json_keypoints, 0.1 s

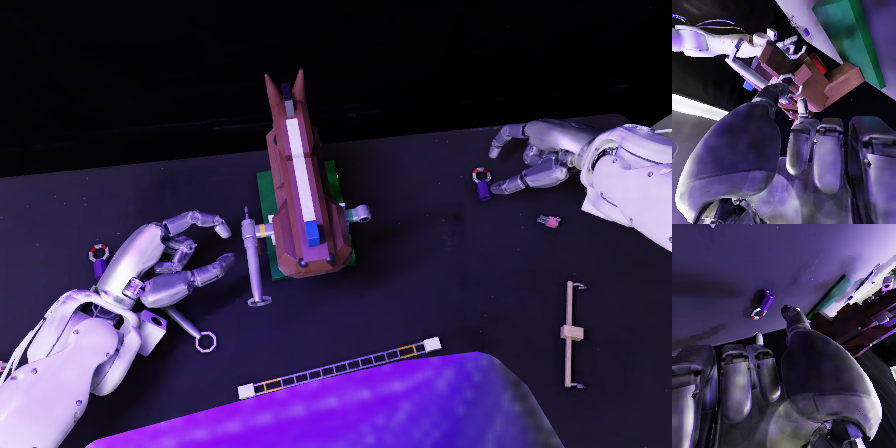R 575 -300 51, 4 50 -87, -96 25 9, 53, tips -54 -61 197, -52 -128 202, -27 -77 97, -7 -80 92, 12 -87 82. L 474 118 123, 10 -96 -26, 99 10 1, 24, tips -46 75 188, -44 112 194, -27 81 96, -7 82 90, 12 88 79. Camera 173 13 798, 42 -6 -91, -13 -99 0
{"right": {"points": [570.0, -359.9, 155.3, 610.5, -309.7, 47.7, 540.2, -291.2, 54.6], "thumb": [-53.8, -61.2, 196.8], "index": [-51.7, -127.6, 202.0], "middle": [-27.4, -77.1, 97.1], "ring": [-7.3, -79.7, 92.2], "little": [11.9, -86.8, 81.8]}, "left": {"points": [462.0, 233.4, 153.6, 495.9, 120.3, 122.9, 451.8, 115.8, 122.6], "thumb": [-46.4, 74.7, 188.5], "index": [-44.3, 111.9, 193.7], "middle": [-26.7, 80.8, 96.2], "ring": [-7.1, 82.0, 89.5], "little": [12.1, 88.2, 79.0]}}

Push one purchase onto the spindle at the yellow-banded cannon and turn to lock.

{"right": {"points": [570.3, -357.8, 152.3, 618.3, -309.1, 44.0, 532.3, -287.3, 52.4], "thumb": [-56.4, -54.7, 196.7], "index": [-55.2, -135.9, 202.2]}, "left": {"points": [462.1, 233.5, 153.7, 497.4, 120.5, 123.0, 450.5, 115.8, 122.7], "thumb": [-46.2, 75.3, 188.3], "index": [-44.1, 111.4, 193.5], "middle": [-26.6, 80.8, 96.3]}}
